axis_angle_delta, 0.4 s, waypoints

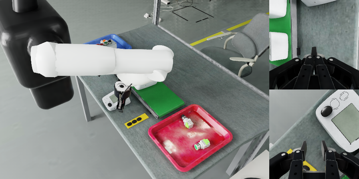R 260 -115 51, 0 15 -99, 65 75 11, 34. L 256 152 75, 54 -33 -77, -82 -3 -57, 0. Camera -60 -775 870, 37 62 -69, 86 -52 0

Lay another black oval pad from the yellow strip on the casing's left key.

right position: 2.4 -2.9 0.2; rotation: -0.14 0.06 0.99 16.7; gripper: 3.5
left position: 0.0 0.0 0.0
